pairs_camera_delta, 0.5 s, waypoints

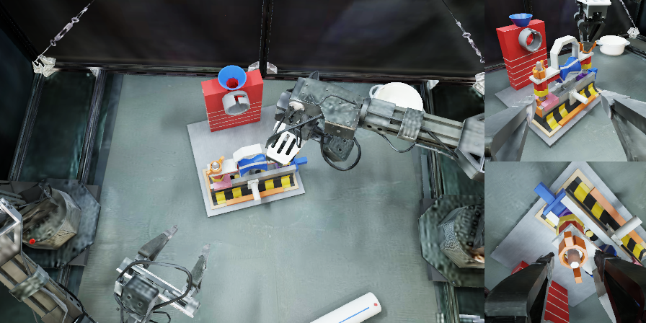R 92 -29 850, 0 37 93, -50 81 -32, 36. L -95 142 730, 50 -78 38, 87 45 -22, 59. Camera 943, 0 -36 -93

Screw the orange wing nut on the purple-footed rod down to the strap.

R: position x=+3 y=+0 z=+2 rotation rx=-0.3 ry=+0.5 rz=-0.1 grip=+1 | L: position x=+0 y=+0 z=+0 grip=+1
